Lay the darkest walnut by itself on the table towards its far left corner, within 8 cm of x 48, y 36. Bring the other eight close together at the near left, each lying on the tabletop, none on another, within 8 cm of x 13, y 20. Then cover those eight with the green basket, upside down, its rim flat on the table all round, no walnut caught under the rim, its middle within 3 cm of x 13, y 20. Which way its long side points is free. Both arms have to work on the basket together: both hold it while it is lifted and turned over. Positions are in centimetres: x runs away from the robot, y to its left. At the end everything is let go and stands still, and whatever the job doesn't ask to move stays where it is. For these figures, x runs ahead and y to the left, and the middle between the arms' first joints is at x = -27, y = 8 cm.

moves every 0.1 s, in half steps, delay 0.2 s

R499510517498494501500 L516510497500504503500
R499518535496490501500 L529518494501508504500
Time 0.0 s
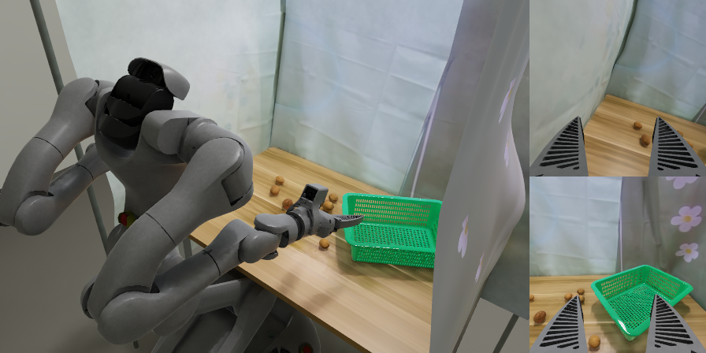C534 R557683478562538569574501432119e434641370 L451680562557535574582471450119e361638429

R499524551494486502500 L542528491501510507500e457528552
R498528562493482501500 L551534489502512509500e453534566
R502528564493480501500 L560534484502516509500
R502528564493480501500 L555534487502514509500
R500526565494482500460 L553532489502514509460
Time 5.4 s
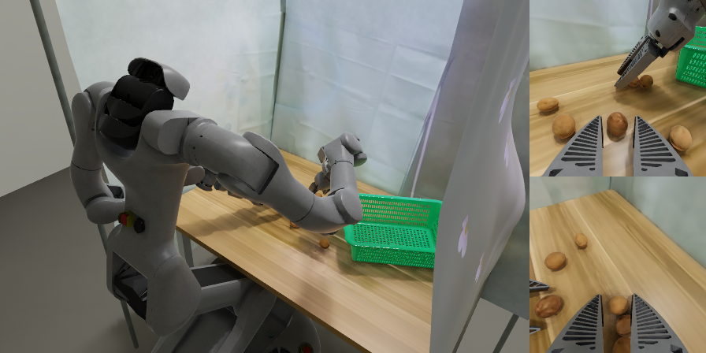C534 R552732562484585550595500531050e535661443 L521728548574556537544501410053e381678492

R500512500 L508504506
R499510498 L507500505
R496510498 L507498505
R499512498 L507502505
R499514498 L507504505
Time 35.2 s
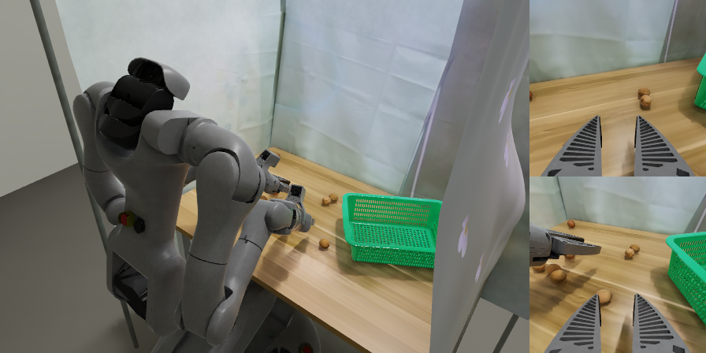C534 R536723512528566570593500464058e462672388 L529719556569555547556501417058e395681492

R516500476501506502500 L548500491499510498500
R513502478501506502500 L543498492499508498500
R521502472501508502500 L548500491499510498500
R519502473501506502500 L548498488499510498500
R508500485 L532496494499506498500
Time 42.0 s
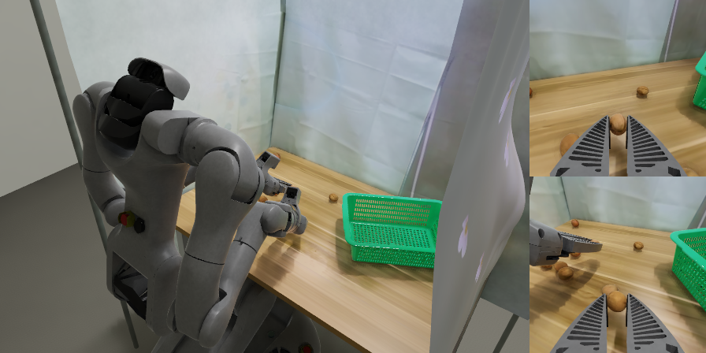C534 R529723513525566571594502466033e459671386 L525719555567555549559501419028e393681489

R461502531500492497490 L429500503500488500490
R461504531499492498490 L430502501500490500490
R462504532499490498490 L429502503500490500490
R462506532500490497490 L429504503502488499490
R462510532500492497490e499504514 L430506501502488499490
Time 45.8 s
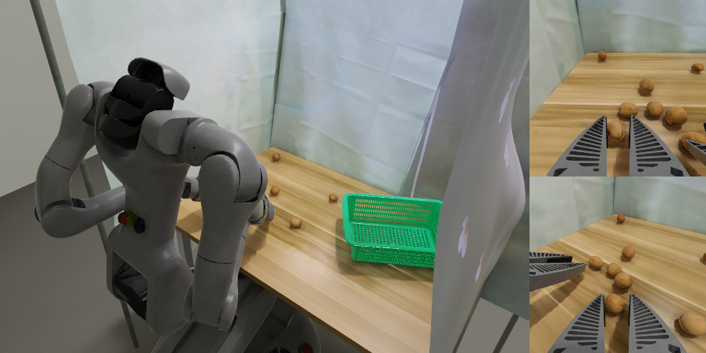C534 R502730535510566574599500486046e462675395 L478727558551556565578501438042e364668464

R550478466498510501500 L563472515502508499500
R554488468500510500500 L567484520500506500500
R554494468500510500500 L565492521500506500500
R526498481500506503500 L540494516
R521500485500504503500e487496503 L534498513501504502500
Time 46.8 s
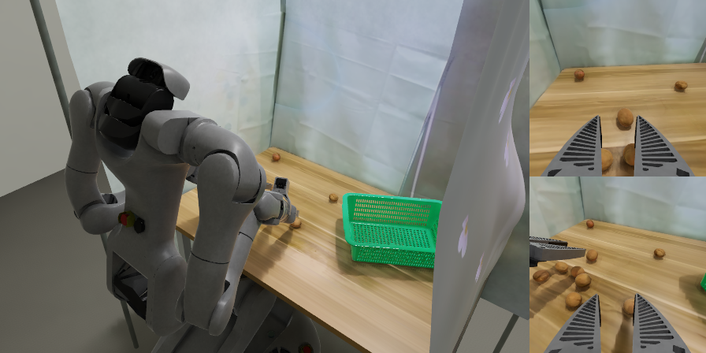C534 R522723524520567572596500472059e460674393 L501719565558555560572500431058e380678478

R513502494 L518504503501502502500
R509502495 L514504504
R507502496 L510504505500502503500
R506502495500502500500 L508504506
R507502496e487496503 L511504504
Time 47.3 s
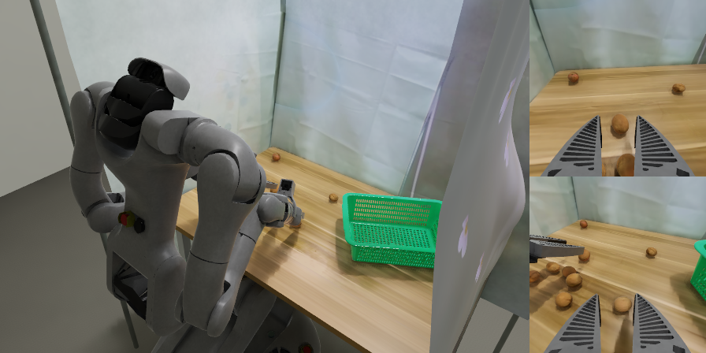C534 R526724522522567571595500470059e460674394 L505720566558555559571501430058e384679481

R507500496 L511506501
R506502498 L508504501
R505502496 L504504502
L500504500
hold
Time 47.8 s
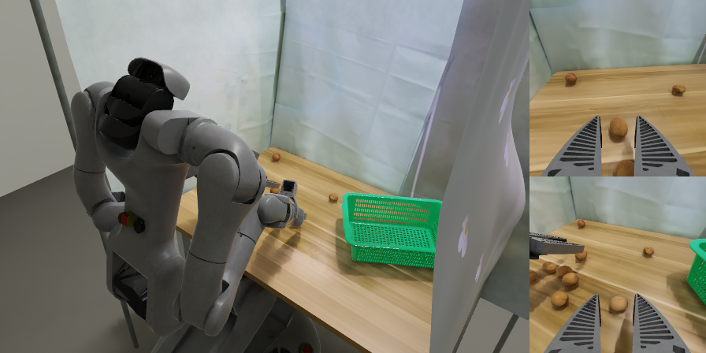C534 R528724521523567571595500469059e460673394 L507720567559556559571501429058e386680483

hold
hold
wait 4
R505518509501502502495 L506518508500502500493
R507532515501502502495 L513532512500502500493
R509534516 L513530515
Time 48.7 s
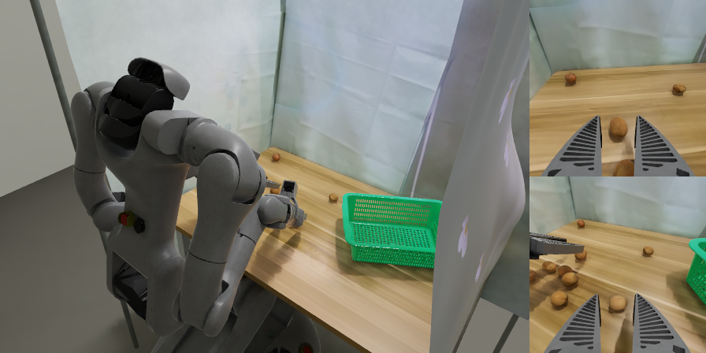C534 R528725521523566571595500469058e459673394 L508721567558556559571501429057e386680483

R509522513 L510520512
R508516512 L509514511
R506514510 L511512509
R506512508 L508510509
R505510506 L506508508
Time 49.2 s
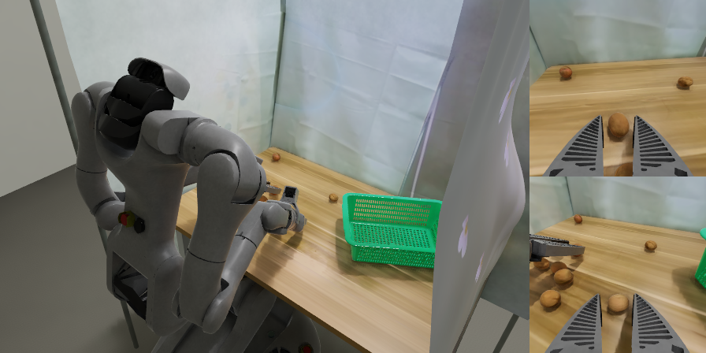C534 R529732524523567571595501469054e459674397 L510728569558556559570502429052e387680485

R505510506 L506506508
R504504505 L507502505
R504504505 L505500503
R505506506 L505502503
R505508506 L507506505
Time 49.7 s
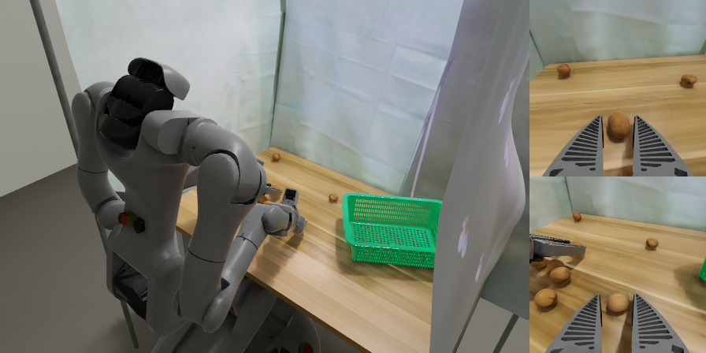C534 R529734525523567571595501469054e459674397 L511731570558556559570502429052e388680486

R505502503499500498467 L507502505500500497469
R504498502499500498467 L505496503500500497469
R503500500500500500484 L503494503500500497486
R501500502500500500484 L501496502500500497486
R501500502500500500484 L501496502499500498486
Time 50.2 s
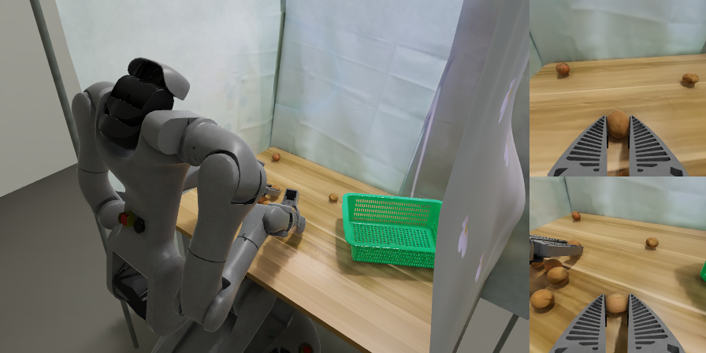C534 R530735525523567571595501469038e459674398 L511732571558556559570502429036e388680486

hold
hold
L503496500
hold
hold
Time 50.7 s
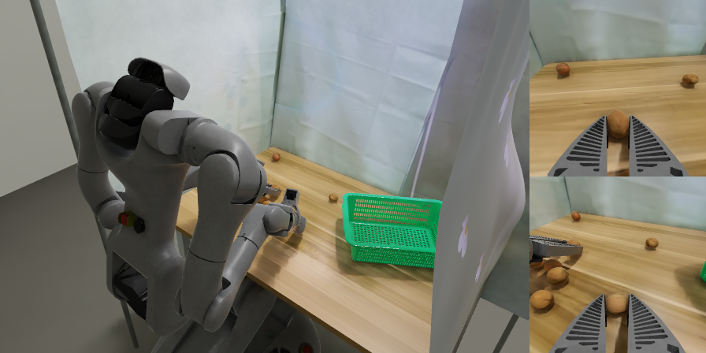C534 R530735526523566571595501469038e460674398 L511732571559556559570501429036e388680486

hold
hold
R493484498500496500490 L493484495
R488466495500492500490 L487466490
R473456496500488497490 L472462479500498500490
R461456497500488497490 L458466472
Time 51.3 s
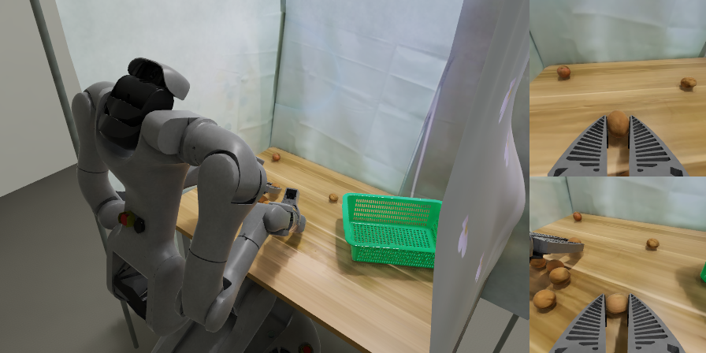C534 R529733525521567571595501470038e460675397 L511729571559555559570501429036e388680485

R451466497500486500490 L447476469500496503490
R445476500500486500490 L442482468
R442484502499488498490 L439488465
R439488502499488498490 L437494466501496502490
R442494502499488498490 L436498468
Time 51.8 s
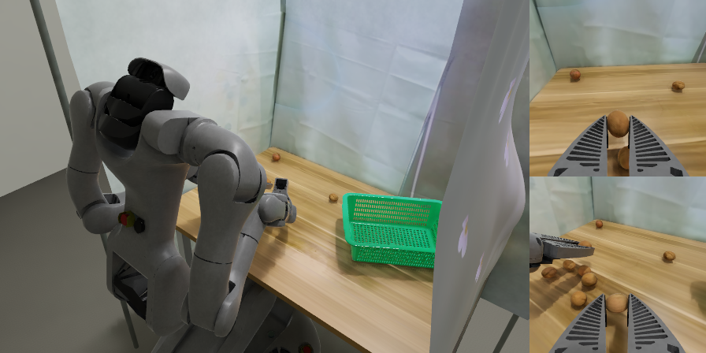C534 R517724526513566574598501482038e463675393 L501720564558555560571500430036e380678478

R441500505499486498490 L436498468
R443504507500486500490 L436504468501496502490
R442506509500488500490e490496495 L438508464
R441512514500488500490e489496499 L436514468
R441516514500486500490 L437518469500498503490
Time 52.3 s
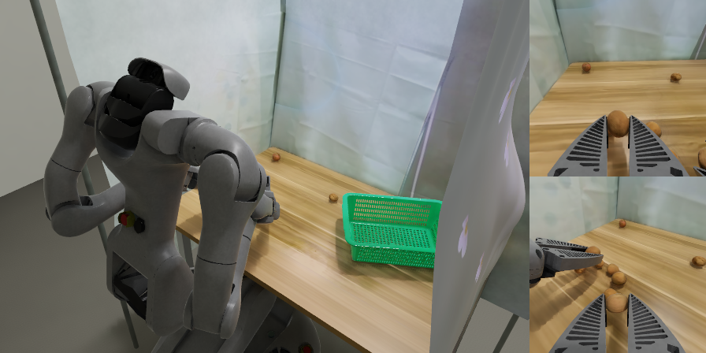C534 R502723528504566575600501493038e464674389 L487719555557555561573500432036e366670467

R468510509502492499490 L463514479
R478514511502494499490 L473518484
R473520512499492498490 L473522486503498500490
R471520512500492500490 L469530482
R484510509 L477520488
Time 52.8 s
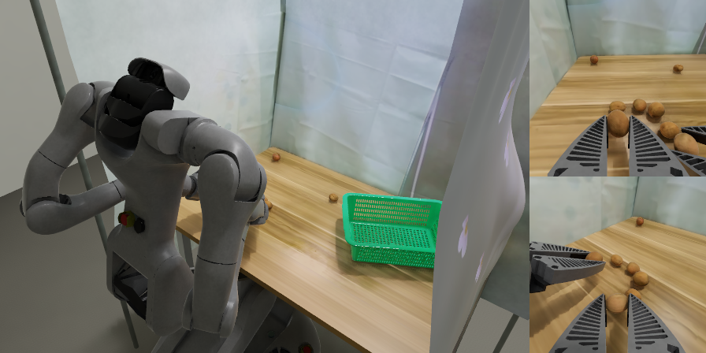C534 R491728531498567574600501502038e463673389 L476722550556555562574500433035e357662461

R488510508502496499490 L486520496
R491514508 L493522501
R492514509 L494522500
R494510508 L497516500
R494506508 L498512501
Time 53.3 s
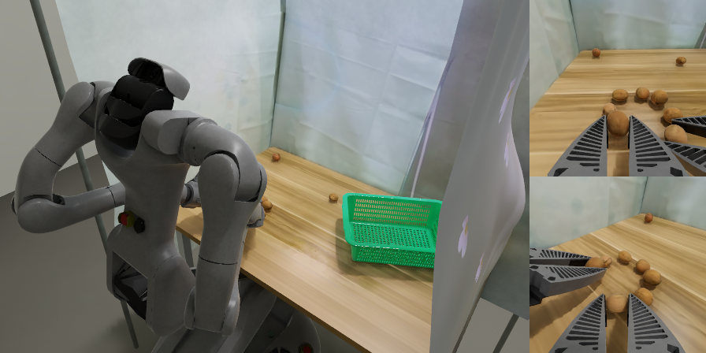C534 R488732532496567574600500505037e464674390 L473728548555556562575501434035e354659459

R492504506501498502490 L500508503
R494504505 L500508503
R498506504 L498510501
R503506503 L498510501
R501502502502500499514 L500506503500500500514
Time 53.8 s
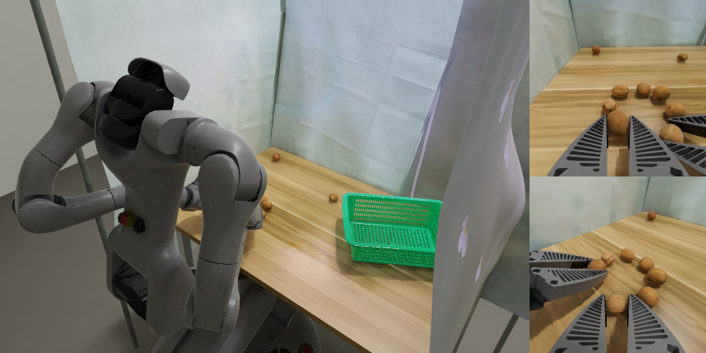C534 R486735533495567574600501506037e464674390 L472731548555556562575501434035e354659459

R501500502502500499512 L500502503500500500512
R500500500500500500509 L500502500500500500509
hold
hold
hold
